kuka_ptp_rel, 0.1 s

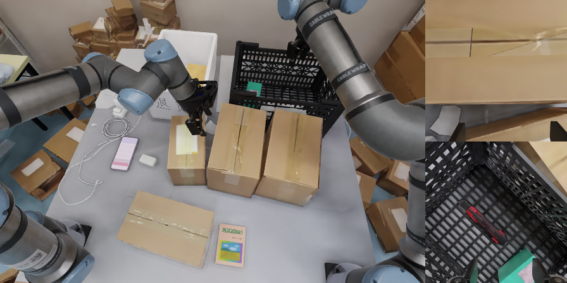R joints -63 -132 -37 -108 92 -199, 710 -260 300, -11 -3 -99, -72 69 6, 61. L joints -115 -99 -102 -61 70 67, 420 39 231, -3 -38 -93, -100 6 0, 88. Camera -42 -47 902, 51 7 -86, 14 -99 0

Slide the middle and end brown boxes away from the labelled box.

R: GRIP(60.9)
L: PTP_REL {A1 -0.16, A2 -0.38, A3 -0.37, A4 0.86, A5 0.03, A6 -0.16}
